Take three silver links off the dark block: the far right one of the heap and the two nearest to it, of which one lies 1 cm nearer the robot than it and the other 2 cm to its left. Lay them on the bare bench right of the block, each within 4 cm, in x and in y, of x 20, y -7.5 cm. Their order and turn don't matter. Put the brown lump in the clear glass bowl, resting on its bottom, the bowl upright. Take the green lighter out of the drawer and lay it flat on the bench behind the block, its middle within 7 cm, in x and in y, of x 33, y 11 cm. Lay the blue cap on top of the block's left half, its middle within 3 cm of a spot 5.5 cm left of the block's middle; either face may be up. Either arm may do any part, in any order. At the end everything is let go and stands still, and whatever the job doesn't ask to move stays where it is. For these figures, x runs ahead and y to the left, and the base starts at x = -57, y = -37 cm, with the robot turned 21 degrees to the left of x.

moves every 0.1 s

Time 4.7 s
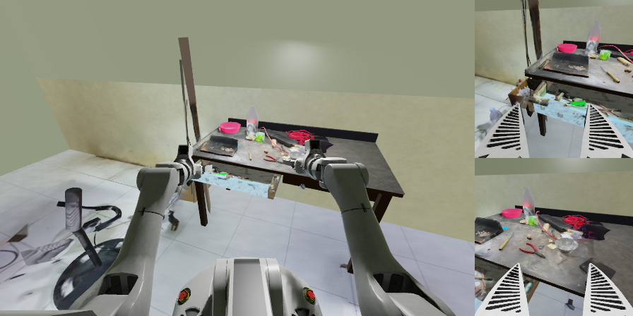C528 R569605444501541591600499499119e555588287 L452611441501547588600499500119e439588286 E500530

L496501491498501501460 E500501
L492503481497502501460
L487506471495503502460
L485508466493504503460
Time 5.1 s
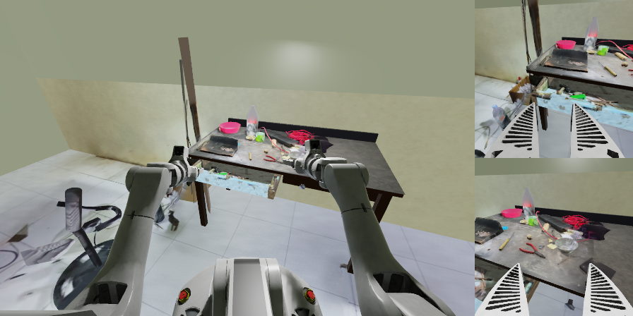C528 R569605444501541591600499499119e555588287 L449611433503551586600501496054e435588283 E500530

L487506471494503502469
L487506471494503502492
L487506467493504503500
L484506464492504503500
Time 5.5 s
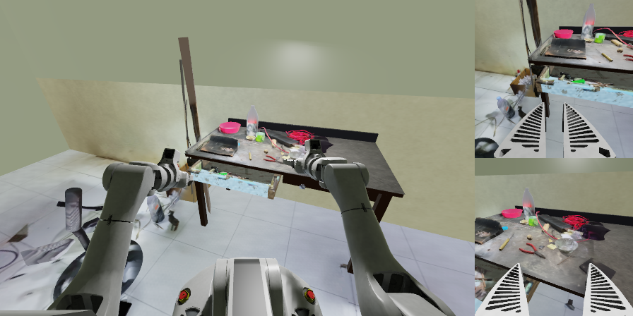C528 R569605444501541591600499499119e555588287 L444612421505558581600504491032e427588279 E500530

L489505478495503502500
L490505478495503502500
L489505470493504503500
L483506465492504504500
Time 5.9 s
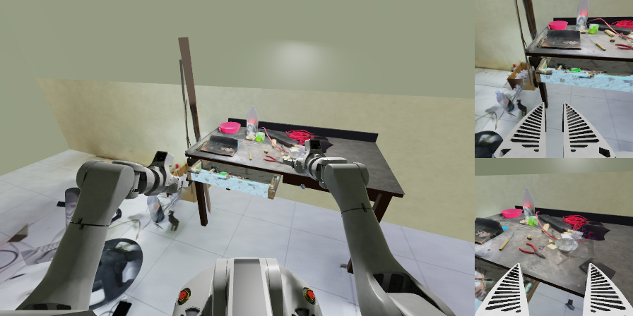C528 R569605444501541591600499499119e555588287 L441613412509563577599505485032e415583275 E500530

L482506476494501504500e447465491
L479504471492502505500e448460491
L475504465491504505500e451457488
L473504463491504506500e457457485
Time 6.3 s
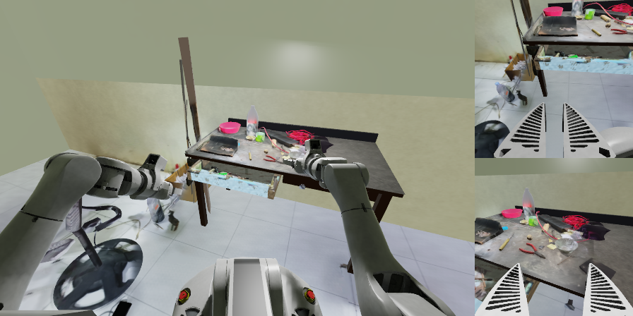C528 R569605444501541591600499499119e555588287 L437615400510571569598506479032e398570271 E500530

L480504478495502505500
L484503480496502504500
L486503471494504503500
L483506465492505504500e476462486
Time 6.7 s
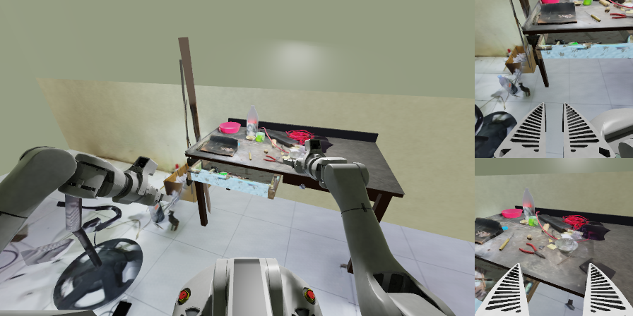C528 R569605444501541591600499499119e555588287 L431616390510577563596509474032e389560266 E500530

L488506477494503503500e482468491
L487503479495503503500
L485504471493504503500
L484506464491505504500
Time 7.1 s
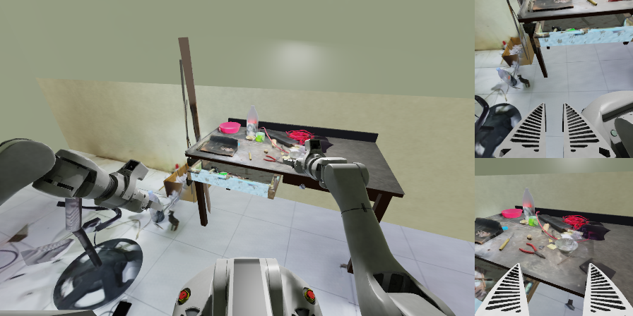C528 R569605444501541591600499499119e555588287 L426616382510581558595510469032e384550262 E500530

L492507475494503503500e490467492
L490506476494503503500e491465491
L486505470493505504500
L484505465492505504500
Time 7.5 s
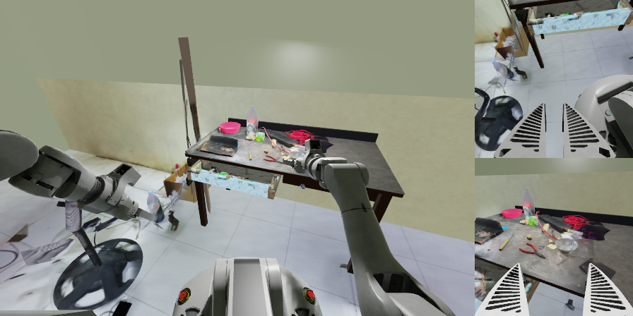C528 R569605444501541591600499499119e555588287 L422617369510587548592510462032e380536258 E500530

L488508475494503503500
L489509474494503503500e498474492
L486506468493504504500e498472489
L486511461490505504500
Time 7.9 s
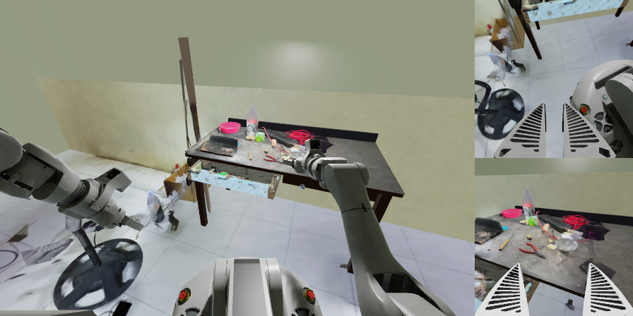C528 R569605444501541591600499499119e555588287 L417617359509591541589511456032e379528253 E500530

L491512472493503503500
L490508474494503503500
L486506469493504503500e500483489
L484511460491505504500
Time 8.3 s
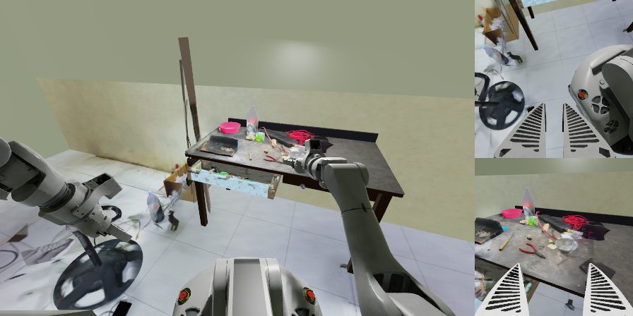C528 R569605444501541591600499499119e555588287 L412617350508594534587511451032e379523249 E500530

L492514468492503502500
L492514468492503502500
L487508467493504503500
L487512461491504503500
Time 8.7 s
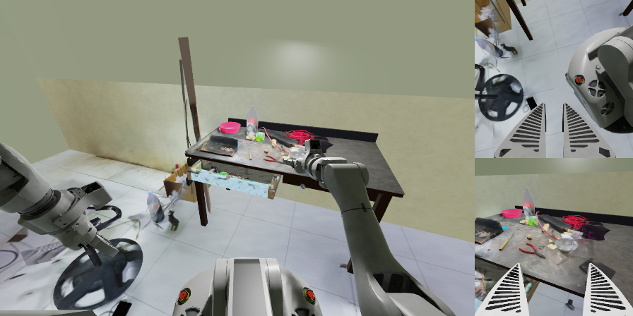C528 R569605444501541591600499499119e555588287 L407619340506596526584509446032e379519246 E500530

L492513468493502502500
L493510474494502502500
L492506478495502501500
L492506479496502501500
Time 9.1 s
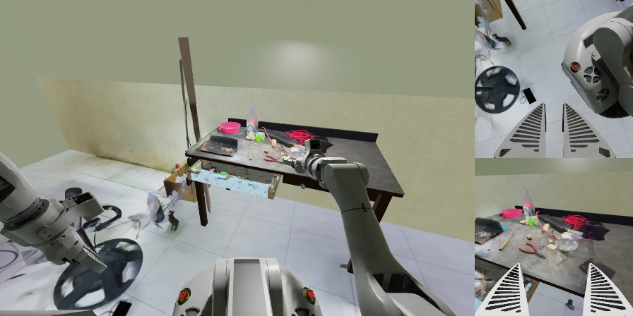C528 R569605444501541591600499499119e555588287 L404621330505598519582507443032e379516243 E500530

L495505483497502501500
L497504487
L497503490498501501500
L497502492
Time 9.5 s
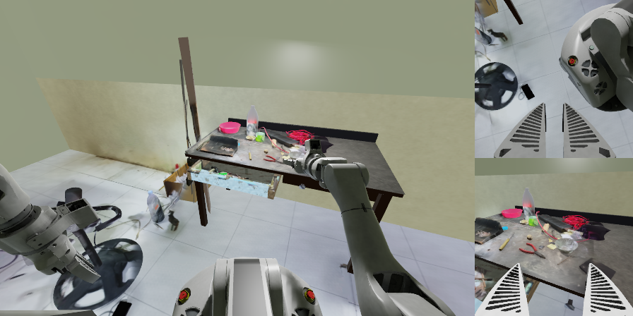C528 R569605444501541591600499499119e555588287 L403622326504599517581506442032e379516240 E500530

L497501493499501501500
L496502492
L496502492498501501500
L498501495e500496501
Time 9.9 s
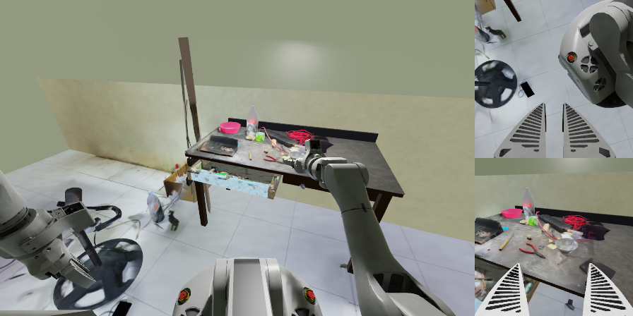C528 R569605444501541591600499499119e555588287 L402623323503599515580506441032e379515239 E500530

hold
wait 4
B505500495
B510499489
B514499484
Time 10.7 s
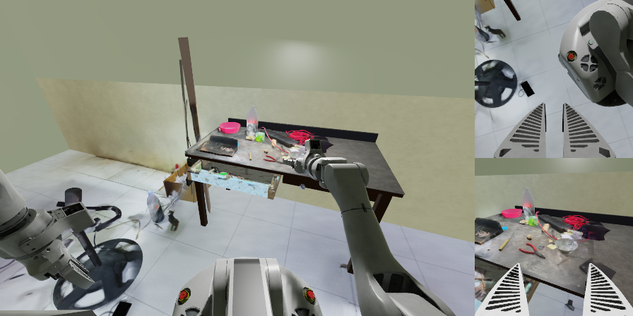C528 R569605444501541591600499499119e555588287 L401623323503599514580506440032e378515240 E500530

B518499483
B520498480
B521498480
B521498480
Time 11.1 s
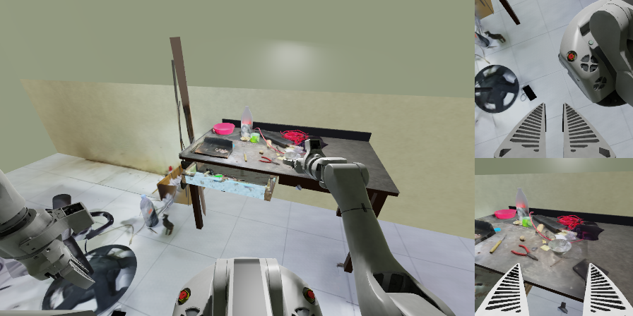C529 R571611439504541591600499496119e552593283 L400629323503599514578506438032e375521240 E500530

B521497480
B521497480
B521497480
B522497480
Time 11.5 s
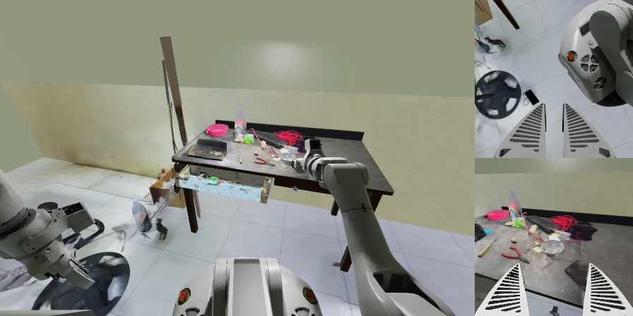C529 R572611438503541591600499497119e554594281 L402629320503599514579506439032e377521237 E500530

B522498480
B522498480
B522498480
B521497480
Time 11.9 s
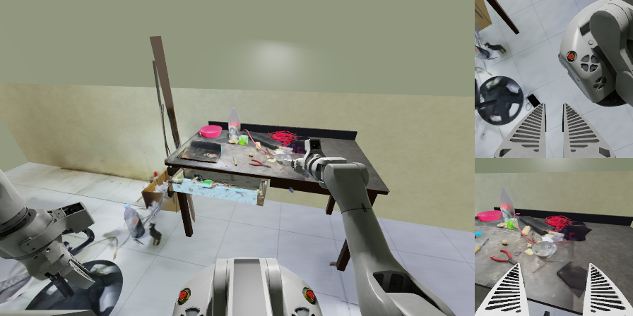C529 R569608441503541591600499497119e551591284 L399626323503599514579506439032e374518240 E500530

B521497480
B521497480
B521498480
B521498480
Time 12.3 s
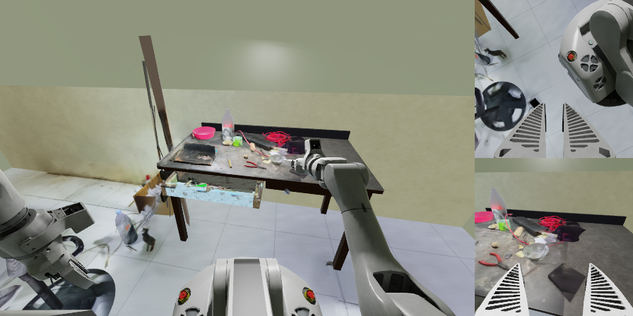C529 R569612443502541591600499498119e553595286 L400630323503599514580506440032e377522239 E500530

B521498480
B522498480
B522497480
B522497479
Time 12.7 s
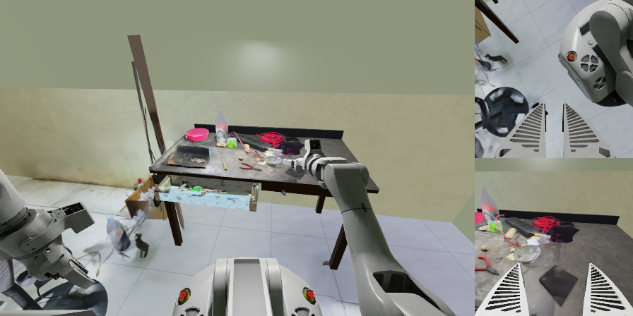C529 R566611438502541591600499498119e551594281 L398629318503599514579506440032e374521234 E500530

B522497480
B521498480
B521498480
B521498480
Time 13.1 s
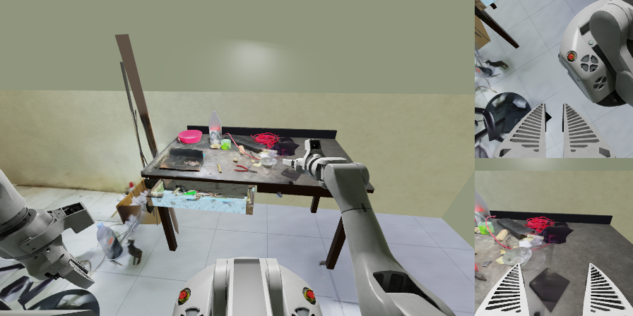C529 R567608441502541591600499499119e552591284 L399626320503599514580506440032e375518237 E500530

B521498480
B522498480
B522498480
B522497480
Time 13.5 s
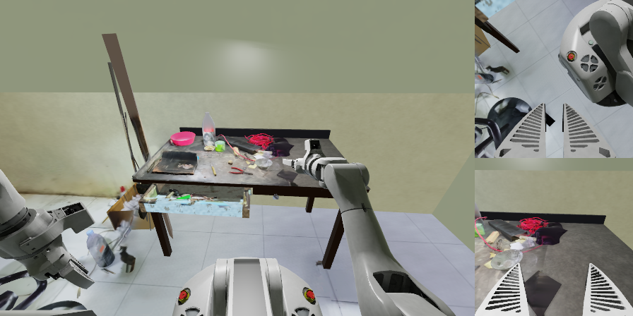C529 R570606442502541591600499498119e554589285 L401624322503599514579506440032e378516238 E500530

B522497480
B522497480
B521498480
B521498480
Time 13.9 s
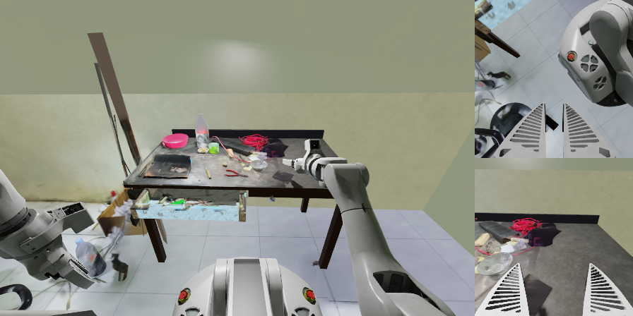C527 R567606442502541591600499498119e552589285 L399624322503599514580506440032e375516238 E500530

B521498480
B521498480
B522498479
B522498479
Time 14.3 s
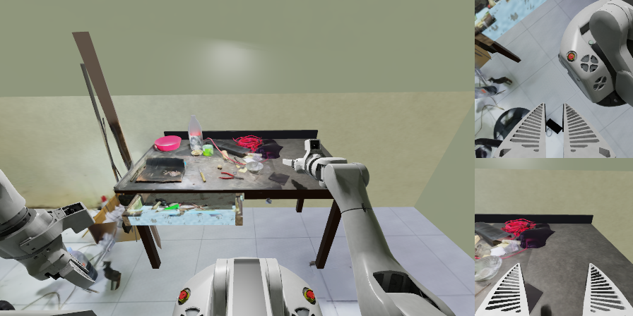C529 R568609441501541591600499499119e553592284 L400627320503599514580506440032e377519236 E500530

B522498480
B522498480
B522498480
B522498480
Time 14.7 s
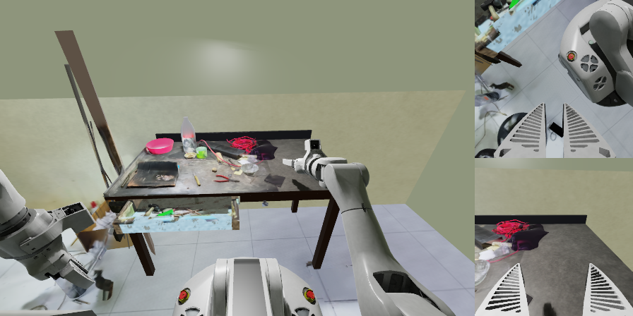C529 R569610440502541591600499498119e552593283 L400628320503599514579506439032e376520237 E500530

B522498480
B521498480
B521498480
B521498480
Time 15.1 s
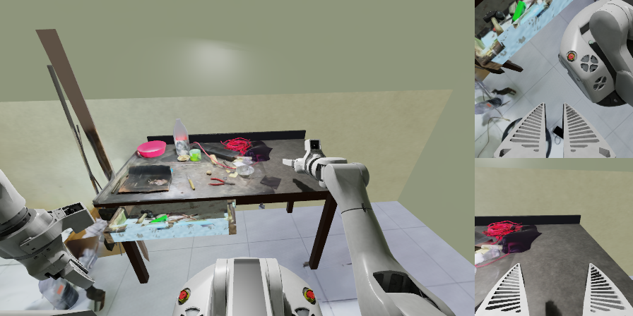C529 R569610447502541591600499498119e552593290 L399628328503599514579506439032e376520244 E500530

B521498480
B522498480
B522498480
B522498480
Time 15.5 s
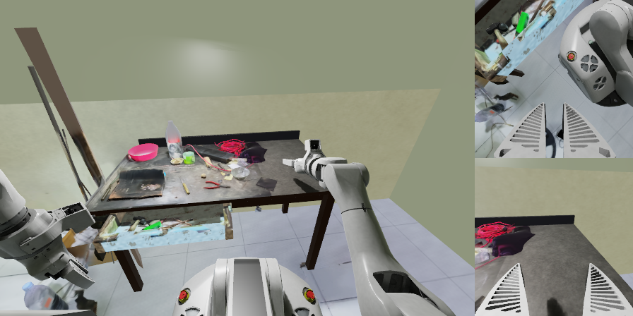C528 R569607443502541591600499498119e553590286 L400625323503599514579506440032e377517240 E500530

B522498480
B522498480
B522498480
B522498480
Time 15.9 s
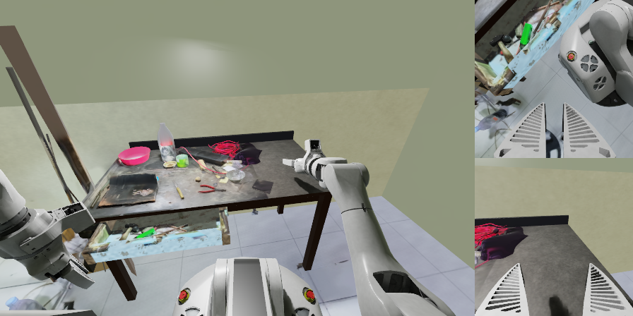C529 R568609441502541591600499499119e553592284 L400627321503599514580506440032e376519237 E500530

B522499480
B521499479
B521499479
B521498479
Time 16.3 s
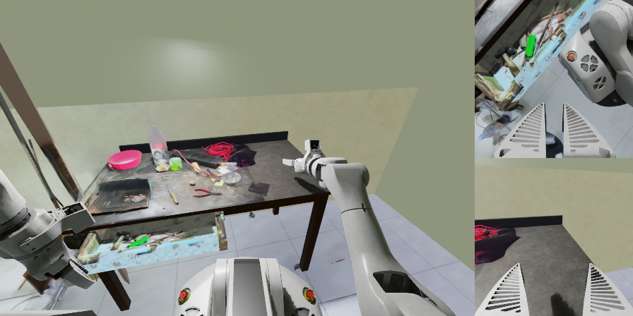C529 R569611440504541591600499497119e550594283 L398629323503599514578506438032e373521240 E500530

B522498480
B522498480
B522498480
B522499480
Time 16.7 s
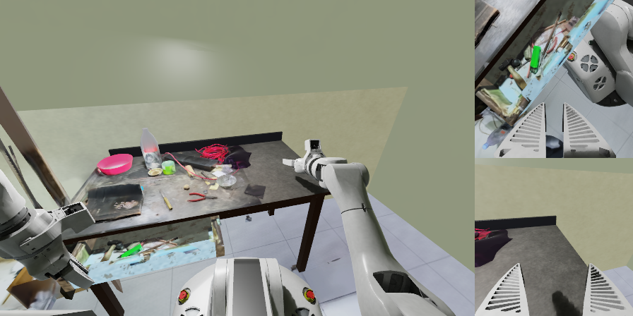C529 R567612441502541591600499498119e550595285 L397630323503599514579506439032e373522239 E500530

B522499480
B522499480
B522498480
B521498480
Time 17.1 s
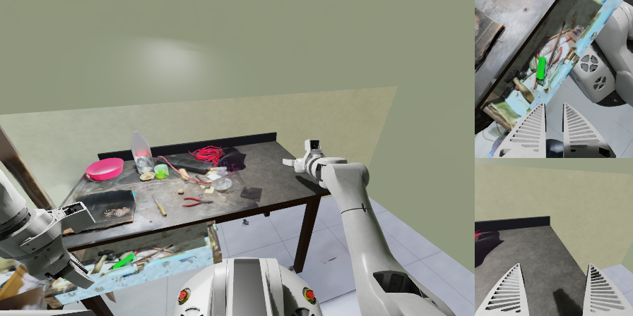C529 R570609440503541591600499497119e553592283 L400627322503599514579506439032e376519239 E500530

B521498480
B521499480
B522499480
B522499480
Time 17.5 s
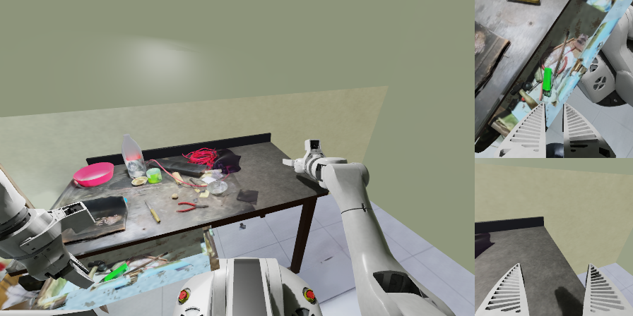C528 R570606441502541591600499498119e554589284 L401624321503599514579506440032e377516237 E500530

B522499480
B522498480
B522498480
B517499485
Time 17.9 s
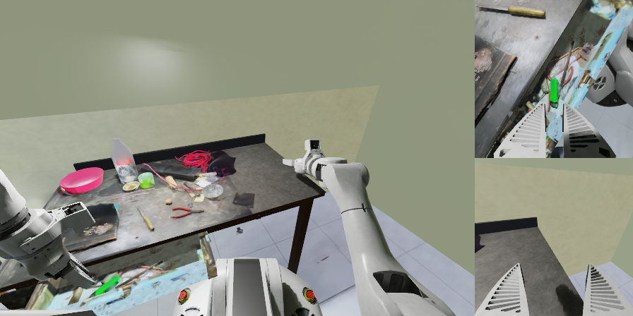C528 R567608443502541591600499498119e551591286 L398626324503599514579506439032e374518240 E500530

B512499491
B507500495
hold
hold
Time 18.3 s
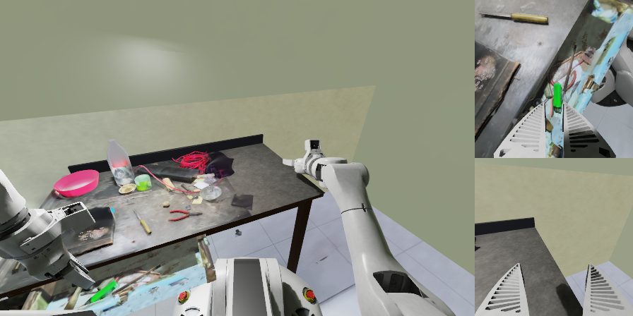C528 R569607442502541591600499498119e553590285 L401625323503599514579506440032e377517240 E500530

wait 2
L505510503
L510520506500500499500
L507511508
L503508508500501499500
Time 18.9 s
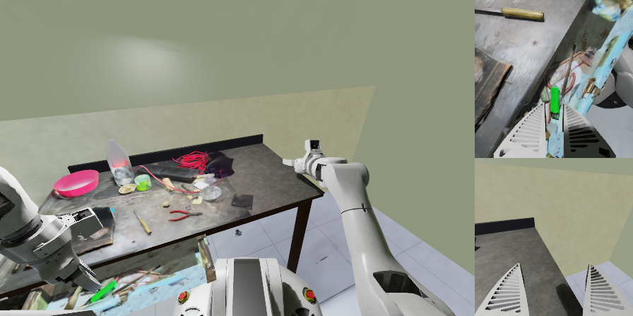C528 R569607442502541591600499498119e553590285 L403631324504599514579505439032e377519243 E500530

L504513505499501498500
L505514504
L502508504
L501506503500500499500
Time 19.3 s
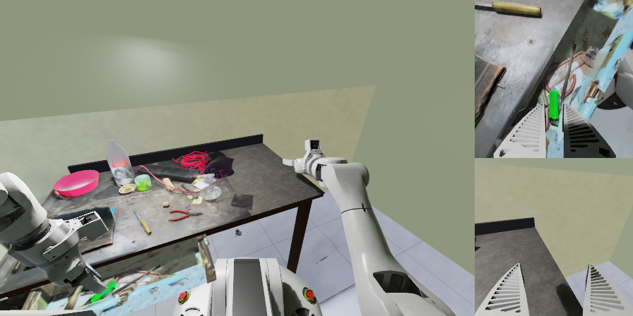C528 R569607442502541591600499498119e553590285 L404636325506599513579503439032e377519245 E500530

L501507502
L501508501500500499500
L501507501
L501507501500501499500
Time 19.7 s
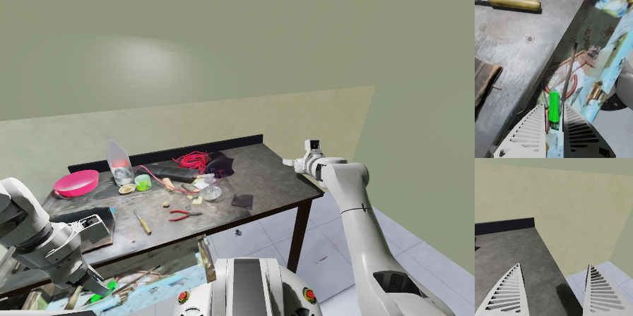C528 R569607442502541591600499498119e553590285 L405639325507599513579502439032e377519246 E500530

L501507501
L499507500
L498504500
L499501501
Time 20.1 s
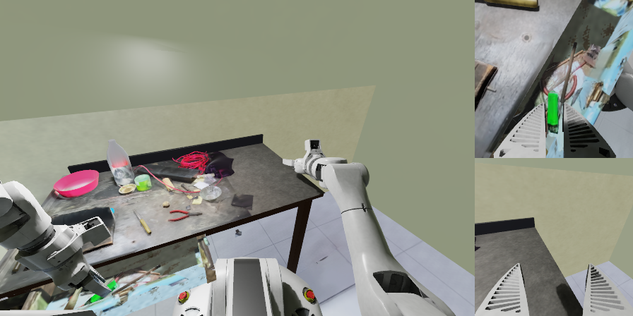C528 R569607442502541591600499498119e553590285 L405641325508599512579501438032e377519247 E500530

L499501501
hold
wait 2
L499503500499500499500
L499506500
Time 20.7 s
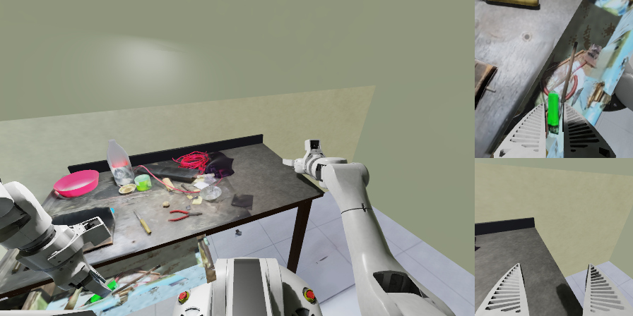C528 R569607442502541591600499498119e553590285 L405641325509599512579501438032e378519247 E500530

L499507500
L499507500
L500507500500499500500
L501504499
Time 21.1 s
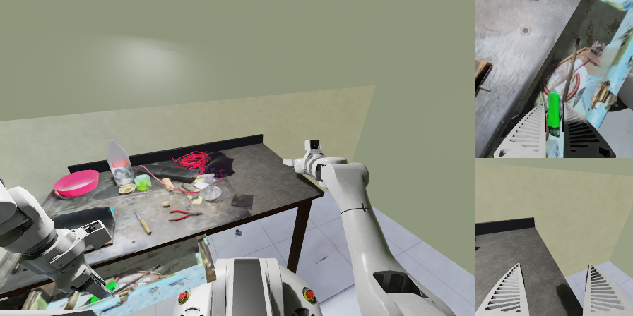C528 R569607442502541591600499498119e553590285 L404644325508599511579500439032e378519249 E500530

hold
hold
hold
L501500500500500500495
L501500500500500500495
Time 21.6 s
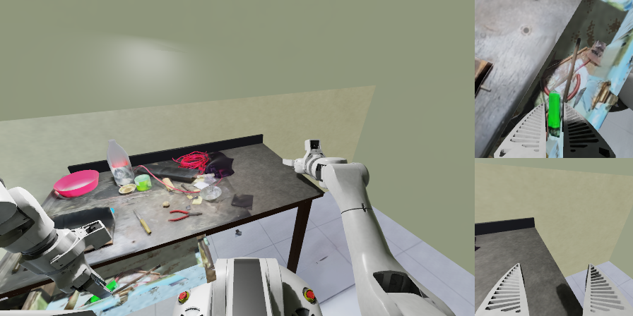C528 R569607442502541591600499498119e553590285 L404644326508599512579501439030e378519249 E500530

L501500499500500500490
L501500499500500500490
L501500499500500500490
L500500500500500500490
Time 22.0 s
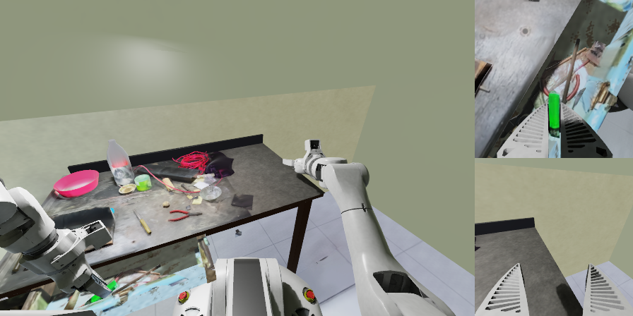C528 R569607442502541591600499498119e553590285 L405644325508599512579501439020e378519249 E500530

L500500500500500500495
L499500500500500500495
L499489500500500500495
L499479500500500500505
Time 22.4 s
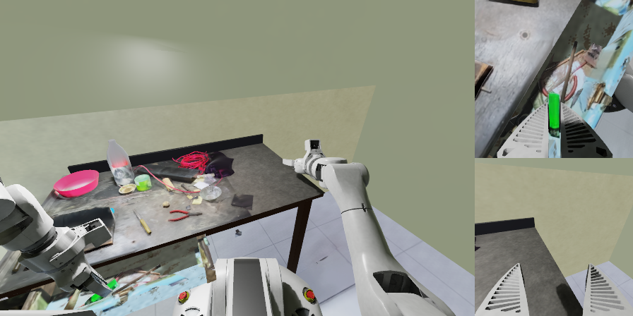C528 R569607442502541591600499498119e553590285 L405641326509599512579500439020e378519247 E500530

L497467500502498501500
L497458499503497501500
L493459503504495500500
L489464507504494500500
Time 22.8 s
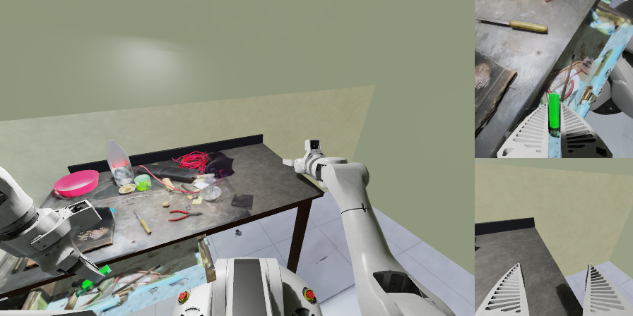C528 R569607442502541591600499498119e553590285 L404625327509598517582502443020e377518241 E500530

L482474516503493500500
L478483523503493500500
L479486524503494500500
L480487525503495500500
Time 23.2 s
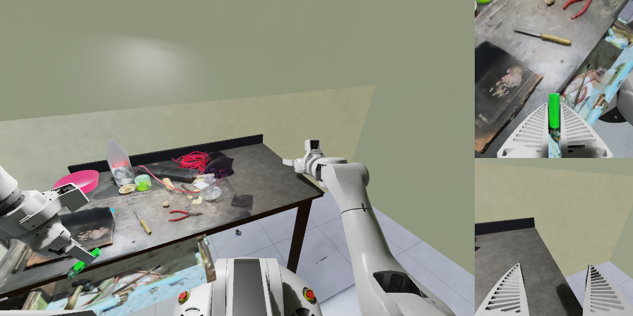C528 R569607442502541591600499498119e553590285 L396618334507597521587504451020e377517242 E500530

L478488528502494500500
L476488530502494500500
L487493519502497500500
L486493519501496500500
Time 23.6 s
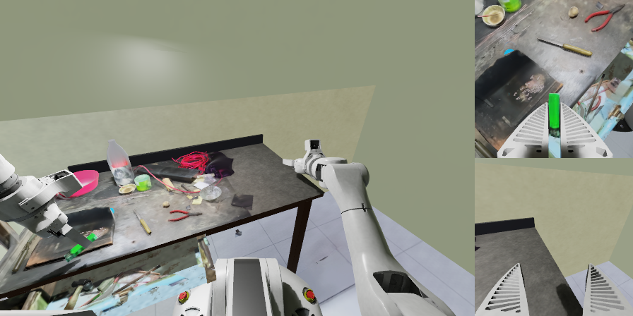C528 R569607442502541591600499498119e553590285 L390615342506597523590505456020e378515246 E500530

L480491525501494500500
L477488531502494500500
L487492520502497500500
L482479532504495500500
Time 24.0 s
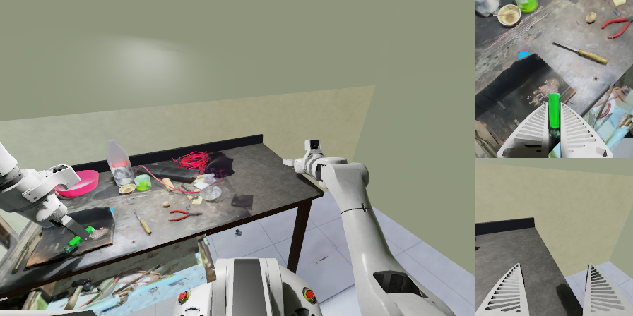C528 R569607442502541591600499498119e553590285 L384615349506597523593504462020e379515253 E500530

L476480534503493501500
L470473544505492501500e500507525
L476471541506493501500e500502519
L474471544506493501500e501498524
